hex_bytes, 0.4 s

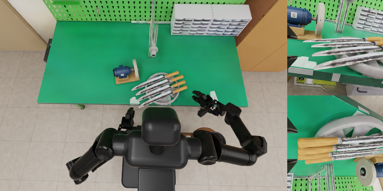R 388 1161 404, -60 46 66, -16 -87 46, 46. L -95 1176 281, 25 40 88, 15 89 -44, 30. Camera 1283, -1 95 32, 100 1 0

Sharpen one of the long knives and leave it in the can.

7A172EA6B6E295969A93A94EA188969E5719805B95
